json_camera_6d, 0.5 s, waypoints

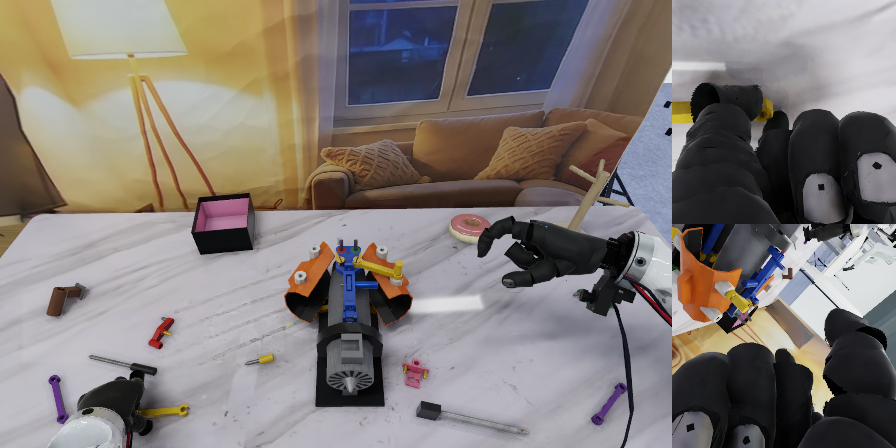R 230 62 559, -85 52 5, 32 60 -74, 42, tips -62 -105 192, -51 -158 205, -50 -116 104, -25 -109 113, -14 -106 108. L -336 320 669, 20 53 82, -70 -51 50, 13, tips -15 125 205, -5 134 201, -23 116 122, -2 109 119, 11 106 111. Camera 703, -2 -71 -70
{"right": {"position": [0.230, 0.062, 0.559], "rotation": [0.417, 0.610, 0.674, 0.318, 0.597, -0.737], "gripper": 0.042, "thumb": [-0.062, -0.105, 0.192], "index": [-0.051, -0.158, 0.205], "middle": [-0.050, -0.116, 0.104], "ring": [-0.025, -0.109, 0.113], "little": [-0.014, -0.106, 0.108]}, "left": {"position": [-0.336, 0.320, 0.669], "rotation": [-0.682, 0.678, -0.273, -0.703, -0.506, 0.499], "gripper": 0.013, "thumb": [-0.015, 0.125, 0.205], "index": [-0.005, 0.134, 0.201], "middle": [-0.023, 0.116, 0.122], "ring": [-0.002, 0.109, 0.119], "little": [0.011, 0.106, 0.111]}}

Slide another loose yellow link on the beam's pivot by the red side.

{"right": {"position": [0.230, 0.061, 0.558], "rotation": [0.414, 0.608, 0.677, 0.319, 0.600, -0.734], "gripper": 0.045, "thumb": [-0.061, -0.106, 0.192], "index": [-0.051, -0.158, 0.205], "middle": [-0.050, -0.116, 0.104], "ring": [-0.025, -0.109, 0.113], "little": [-0.014, -0.106, 0.108]}, "left": {"position": [-0.316, 0.266, 0.642], "rotation": [-0.764, 0.611, -0.210, -0.604, -0.560, 0.567], "gripper": 0.000, "thumb": [-0.015, 0.125, 0.205], "index": [-0.005, 0.134, 0.201], "middle": [-0.023, 0.116, 0.122], "ring": [-0.002, 0.109, 0.119], "little": [0.011, 0.106, 0.111]}}
